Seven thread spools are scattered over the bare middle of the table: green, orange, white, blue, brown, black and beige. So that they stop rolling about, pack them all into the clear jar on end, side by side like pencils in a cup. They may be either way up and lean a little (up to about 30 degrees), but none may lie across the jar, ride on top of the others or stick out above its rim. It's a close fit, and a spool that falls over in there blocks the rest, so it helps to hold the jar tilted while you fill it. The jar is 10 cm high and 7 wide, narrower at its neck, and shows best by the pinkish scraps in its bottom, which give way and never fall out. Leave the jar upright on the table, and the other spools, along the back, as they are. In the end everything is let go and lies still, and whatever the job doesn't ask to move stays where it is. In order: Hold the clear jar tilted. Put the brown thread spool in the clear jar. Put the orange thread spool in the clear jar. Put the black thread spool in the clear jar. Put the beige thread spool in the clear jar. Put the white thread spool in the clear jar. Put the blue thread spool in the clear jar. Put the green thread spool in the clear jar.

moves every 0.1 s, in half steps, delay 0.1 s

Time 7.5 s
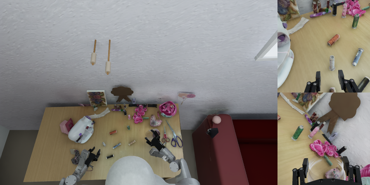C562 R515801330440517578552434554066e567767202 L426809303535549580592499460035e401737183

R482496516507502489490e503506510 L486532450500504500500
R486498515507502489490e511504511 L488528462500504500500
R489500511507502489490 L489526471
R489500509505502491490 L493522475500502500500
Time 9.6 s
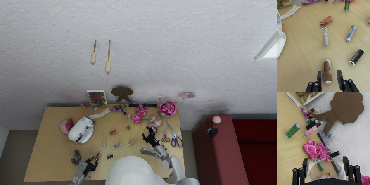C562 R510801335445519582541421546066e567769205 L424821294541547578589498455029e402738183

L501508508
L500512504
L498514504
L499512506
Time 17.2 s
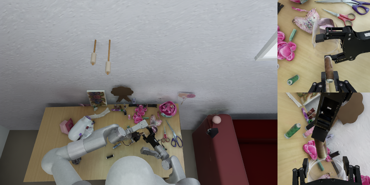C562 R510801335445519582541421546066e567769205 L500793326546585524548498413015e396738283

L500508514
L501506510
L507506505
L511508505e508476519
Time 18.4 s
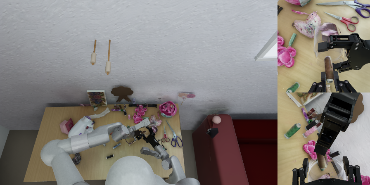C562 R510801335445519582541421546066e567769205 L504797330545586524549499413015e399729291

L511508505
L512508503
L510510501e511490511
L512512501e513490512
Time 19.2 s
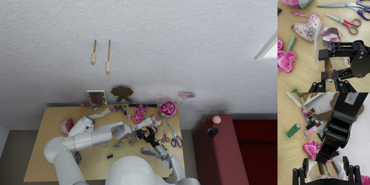C562 R510801335445519582541421546066e567769205 L507800333545586525549499413015e403728294

L510508501
L512510501
L512510499
L512512499
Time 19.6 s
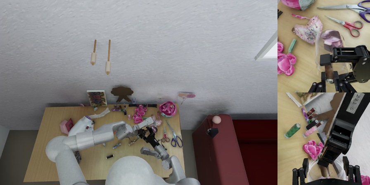C562 R510801335445519582541421546066e567769205 L509800334545586525549500413015e405729295

L512516497
L511514495
L507512493498500500514e507498505
L503508492498500500506e504496504
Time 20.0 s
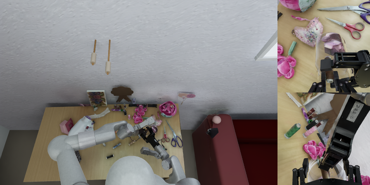C562 R510801335445519582541421546066e567769205 L511802334546585525549499413016e406729295

hold
hold
hold
hold
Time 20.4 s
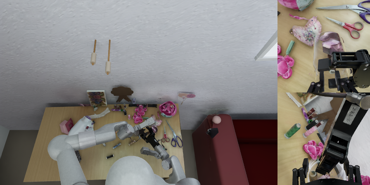C562 R510801335445519582541421546066e567769205 L511802334545586525549499413021e406728295

hold
L489490493
L476478485
L457480491500502500500
L448488494500504502500
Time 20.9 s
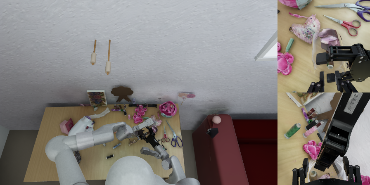C562 R510801335445519582541421546066e567769205 L507800332546586524548498412021e402727293

L436500501502502502516
L429508502502502500516
L423512503500502500512
L423514505
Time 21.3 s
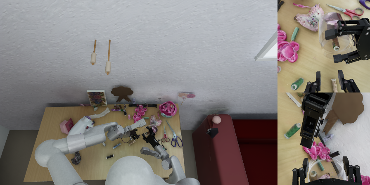C562 R510801335445519582541421546066e567769205 L494801331546586523546499411036e393723287

L425514507500502502500
L427516508
L426518510500502502500e466494462
L424520509e468496460
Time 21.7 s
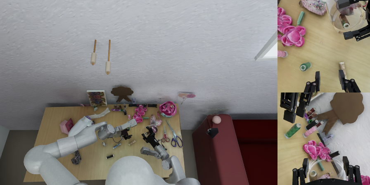C562 R510801335445519582541421546066e567769205 L479803333546586522543500410037e386719280

L427526506498500500500
L425532501
L425530503498502502500
L427528506
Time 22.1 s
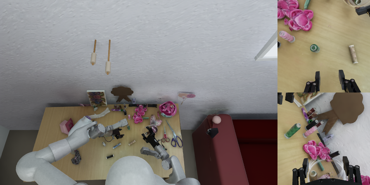C562 R510801335445519582541421546066e567769205 L466808334546586520542499409037e381718274

L428526510500502502500
L433526508
L441524507
L453520505500500500500
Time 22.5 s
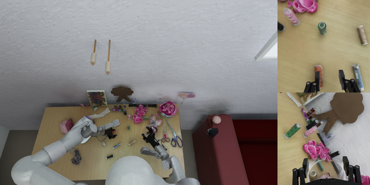C562 R510801335445519582541421546066e567769205 L453813336546586520540500409037e378717270

L464522502
L472524499498502500500
L477524493
L483522492e499514494
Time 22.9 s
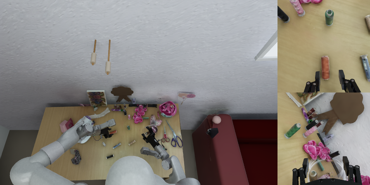C562 R510801335445519582541421546066e567769205 L448815338546586520540500408037e378717269

L487520492e499514494
L485518492
L485518494498502502500
L485518494
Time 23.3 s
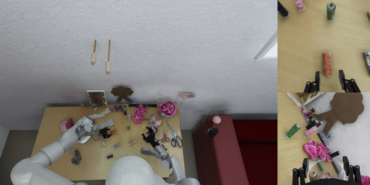C562 R510801335445519582541421546066e567769205 L445818338546586520539500408037e377719268

L491516493
L497512490
L499510490
L499508490
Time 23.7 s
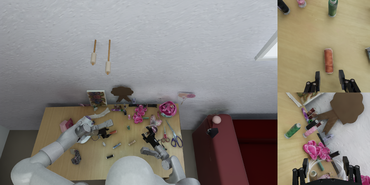C562 R510801335445519582541421546066e567769205 L444819338546587520539500408037e378719269

L501508490
L501508490
L501506494
L500504496
hold
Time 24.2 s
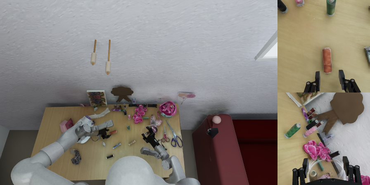C562 R510801335445519582541421546066e567769205 L444820337546587519539500408037e378719269

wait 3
L507512507500500500494
L514526516500500500494
L513534512
L506536505
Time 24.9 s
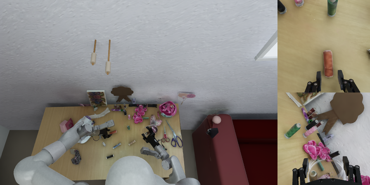C562 R510801335445519582541421546066e567769205 L446824339546587519538500408032e379721271

L500530498
L500520498
L500510500500500500468
L500504502500500500468
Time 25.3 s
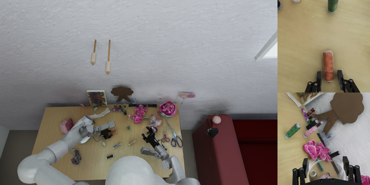C562 R510801335445519582541421546066e567769205 L446828339546587518538499408020e381723273

L500500502500500500480
L500500502500500500482
R500500500496498500490 L500488502500500500482
R498500500492496499490 L500476502500500500482
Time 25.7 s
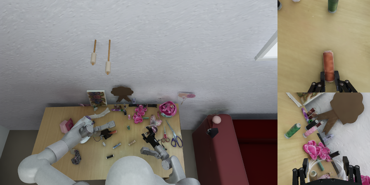C562 R509801335445520581541422547066e567769205 L446828338546587518538499408018e381723273

R502496502492496497490 L506456501500496504490
R502498502492494497490e521500510 L509442507499492508490
R502498502494494497490e521500510 L530436505499494508490
R498500500496494498490 L544434503499496506490
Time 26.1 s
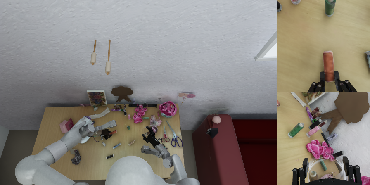C562 R510801335442525578538424552066e569769207 L448821336541590517542498409018e380720272

R498498498496496498490 L550436500500496504490
R498498500494496497490 L555440498501496506490
R500498500494496499490 L559444497501496506490e510506515
R502498502494496499490 L563448495499498506490e516510520
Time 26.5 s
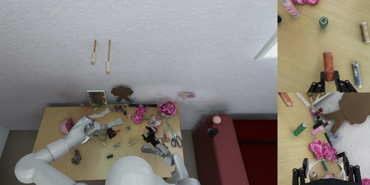C562 R509801335440528575535425556066e571769208 L458810335536592517545499411018e381719275

L566458489497496506490
L568462486497496506490
L566464485500498504490
L566466485500498504490
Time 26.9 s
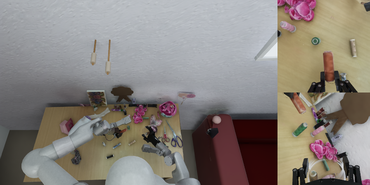C562 R509801335440529574535426557066e571770209 L471802333531594517548500413018e386721281

L568468484497496506490e541504545
L568468484497496506490e547498548
L565466495501498508490
L565468497501498506490
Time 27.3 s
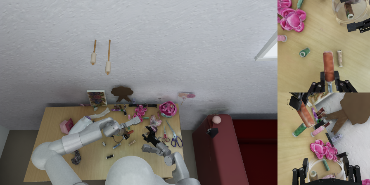C562 R509801335440530574535426558066e571770209 L483797329526595515552500415018e394723289

L557474498500498504490
L542482499e538460539
L534484506502498504490e536444536
L523486511503498506490
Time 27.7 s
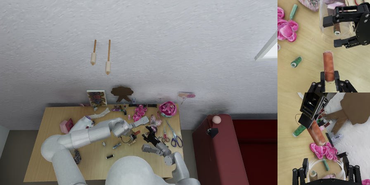C562 R509801335440530574535426558066e571770209 L493795327523596513554499416018e403721296

L521490510504498504490
L519492508e528458521
L517492508502498502490e526450519
L511490511
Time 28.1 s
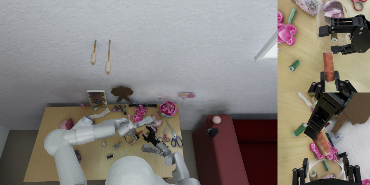C562 R509801335440530574535426558066e571770209 L497795328521597514555500416018e408715300

L511492509502498504490
L513492508e527466513
L511492507e523460511
L503490510
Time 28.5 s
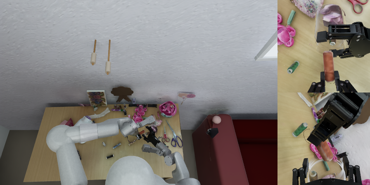C562 R509801335440530574535426558066e571770209 L500794328520597514556500417018e412710302

L499492508
L499492506
L500494504
L500494504
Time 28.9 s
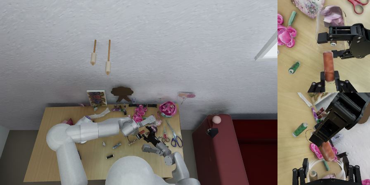C562 R509801335440530574535426558066e571770209 L500794328519597514556501417018e413708302

L500494504
L500496502
hold
hold
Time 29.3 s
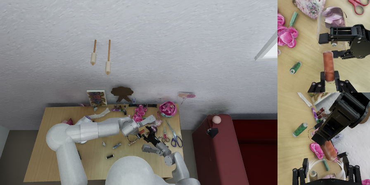C562 R509801335440530574535426558066e571770209 L500794329519597514555501417018e414707303

hold
L506502503
L510506503500500502490
L510506503
L508510503e519482506
L507512505e519478506
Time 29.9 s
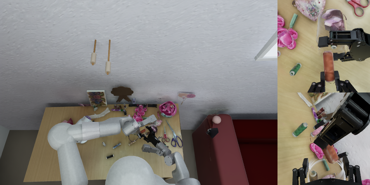C562 R509801335440530574535426558066e571770209 L501795329519597514556501417018e416707303

L507506507
L507506507
L509510507
L509510505
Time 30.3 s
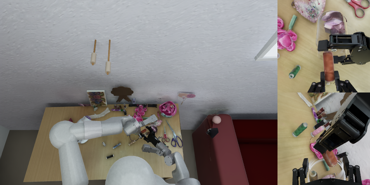C562 R509801335440530574535426558066e571770209 L503795331518597515556502417018e418704304

L510512501e517488506
L510516499e519488506
L506508505
L507508507
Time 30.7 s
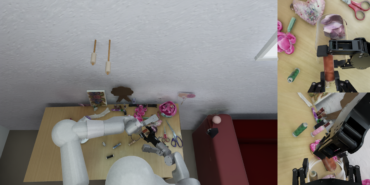C562 R509801335440530574535426558066e571770209 L504798331518597514556501417018e421703305

L511510507
L510510503
L510514499
L510516499e518498504
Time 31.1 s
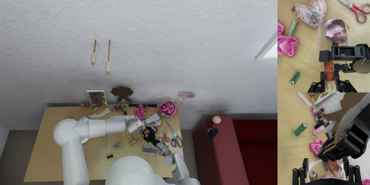C562 R509801335440530574535426558066e571770209 L506798333518597515556503417018e423703306

L508516499e516496504
L506510503
L509508507
L509508505
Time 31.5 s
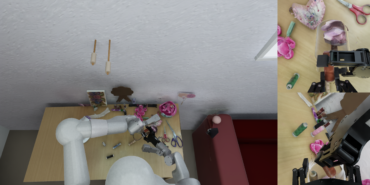C562 R509801335440530574535426558066e571770209 L508800333518597515556502417018e425703306

L506508501500500500514
L502508496500500500506
L500508496
L498508496
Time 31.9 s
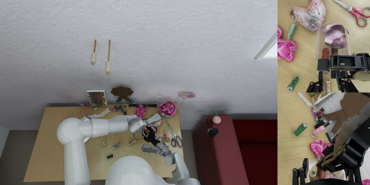C562 R509801335440530574535426558066e571770209 L509800334519597515556502417024e426703306

L500508496
L500506496
hold
hold
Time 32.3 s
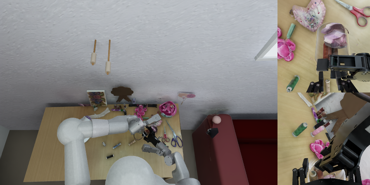C562 R509801335440530574535426558066e571770209 L508801333518597515556502417024e426704306

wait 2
L489488493
L475478487
L461476485503504488500
L455478485509508477500
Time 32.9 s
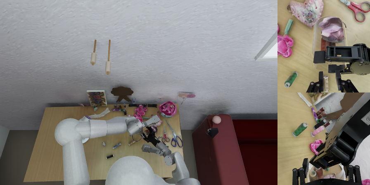C562 R509801335440530574535426558066e571770209 L505799330522596515554501416024e419703304

L443492473507508477509
L436504464504508480509
L434510460504506482507
L434514460504504482500
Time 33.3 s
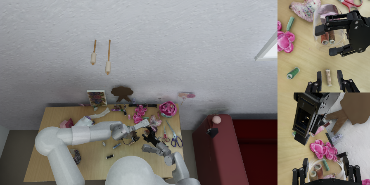C562 R509801335440530574535426558066e571770209 L493798325537591519548499412032e400704294

L436516460504504482500e410522423
L434518460504504482500e417522416
L436518458504504482500
L434520460504504482500
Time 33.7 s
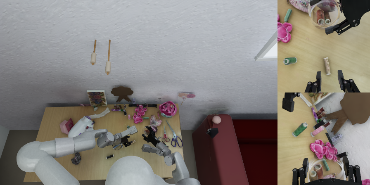C562 R509801335440530574535426558066e571770209 L481801318550584521544497410032e384707279

L436520462504504482500
L434522462504504482500
L436522462504504482500
L434524464504502482500e467518406
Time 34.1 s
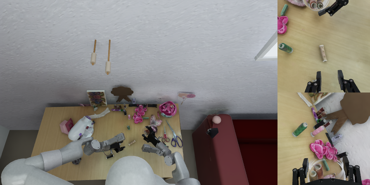C562 R509801335440530574535426558066e571770209 L469805311562575522538496408032e374709262

L433524466506502483500e474518410
L431526466506502483500
L433528466506504485500
L433532466506504485500
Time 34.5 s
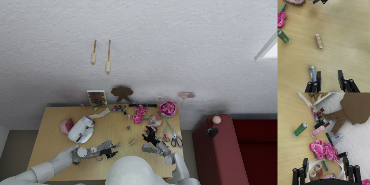C562 R509801335440530574535426558066e571770209 L457809304572565524534497406032e370711248

L439530467506502485500
L445530470503502488500
L456524477503502492500
L468522484503502492500e500516496
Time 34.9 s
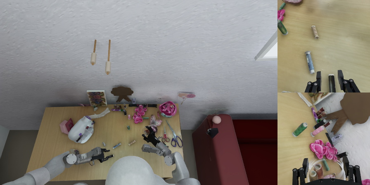C562 R509801335440530574535426558066e572770209 L447813299579557525531498405032e369712245

L478520485503502490500e502520502
L482520486503502492500
L485516488501502494500
L489512493500502496500
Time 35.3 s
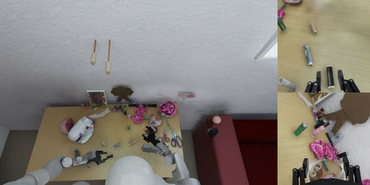C562 R509801335440530574535426558066e572770209 L443816296582551525530498405032e370715246

L489512493502502496500
L489512495502502496500
L487514494500500496500
L491510495
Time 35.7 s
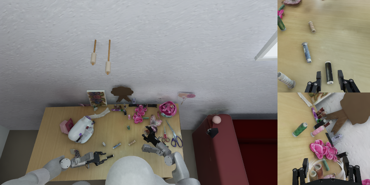C562 R509801335440530574535426558066e572770209 L441818295584548525529499404032e370717248

L496506496
hold
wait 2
L512514503502498498494
L523526509502494498494
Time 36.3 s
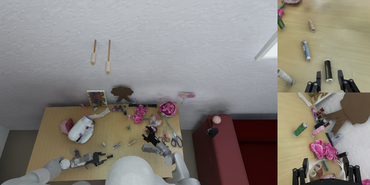C562 R509801335440530574535426558066e572770209 L441820296584547526530499405031e371719250

L518536500
L506538497
L498530498
L500520498
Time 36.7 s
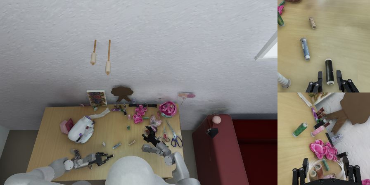C562 R509801335440530574535426558066e572770209 L444826296584547527531499405027e373723254

L498510500500500500473
L500504500500500500473
L498500500500500500483e497502490
L500500500500500500487e497502490
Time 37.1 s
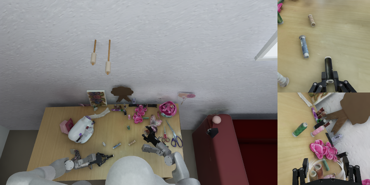C562 R509801335440530574535426558066e571770208 L444827296584546527531499405014e373724254

R500500500509510505490 L496490500500500502487
R500498500521518510490 L498478500500500502487
R495508493520520514490 L503460510497498508490
R496508496518520514490 L512450517494496513490
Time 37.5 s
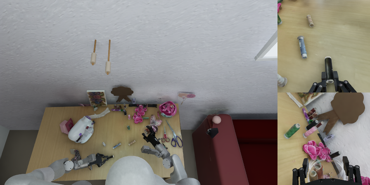C562 R510800336447516583544422544066e567769206 L444825294583550526531497405014e372721251

R496506496517518512490 L529438529497496512490
R496506496515514510490 L542436537499498510490
R496506498513512510490e497504506 L544440537501498510490
R498504500513514510490e503506510 L548444540499498510490
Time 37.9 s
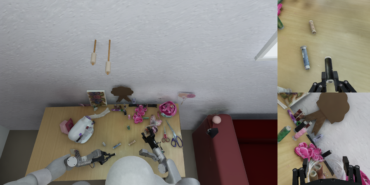C562 R510800335456502590555421528066e562770204 L451815298577559525534496406014e370715245

R498502500515514508490 L552448540499498510490
R496504500515512506490 L554450542501498510490
R494504501507506505490 L558452541499498510490
R496502502e515504512 L560454541499498510490
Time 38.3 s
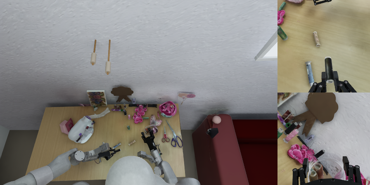C562 R510800335463492593560422516066e562770206 L461808304571566525537495407014e370713247

Re523502511 L560456539499500510490
L560458539499500510490
L562458541499500510490
L562460539501500510490e520518555
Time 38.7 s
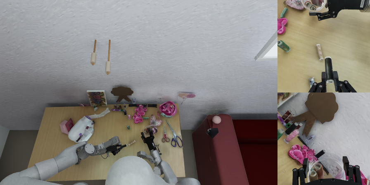C562 R510800335463492593560422517066e563771207 L472802310565573523539494408014e372715257

L562460541501500510490e525522559
Re515500508 L565468534497498510490
Re517500508 L563470531497498510490
L564470538499498510490
